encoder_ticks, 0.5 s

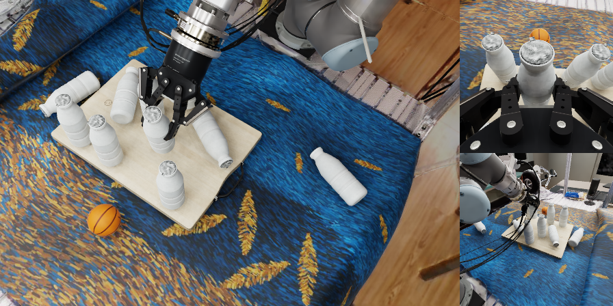R joints -26 -111 137 -155 -70 -26, 529 -10 155, 68 3 -73, 12 -99 7, 44. Camera 783 312 765, -42 -27 -87, -62 79 6
1752,782,3603,283,1247,1747,44

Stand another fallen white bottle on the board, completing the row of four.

1724,974,3670,-80,1319,1821,4
